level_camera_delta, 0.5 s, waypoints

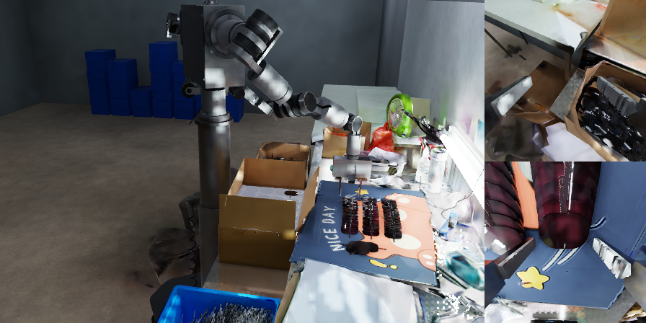R 434 749 1679, 1 100 0, -99 1 15, 68. L 176 632 2468, 69 67 28, 36 3 -93, 78. Base. Camera 923, 0 34 94, 100 0 0

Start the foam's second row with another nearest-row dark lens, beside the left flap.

R499511501501499500477 L500500500500500500500 B500500500
